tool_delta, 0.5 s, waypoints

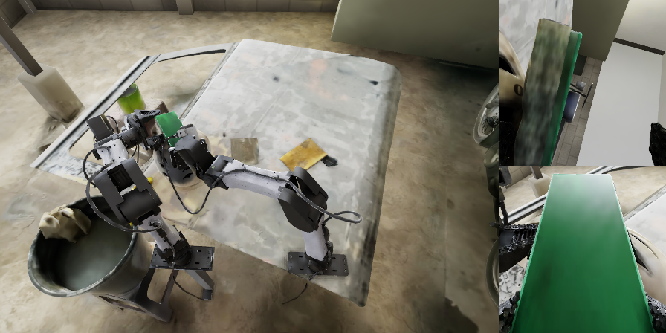R -220 717 517, -52 44 74, 85 17 50, 74. L -300 689 593, 72 14 67, -5 -97 25, 92. Camera 935, 1 85 52, 100 -1 0

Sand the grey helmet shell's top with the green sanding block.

R492510536501495498485 L498470502503501497502
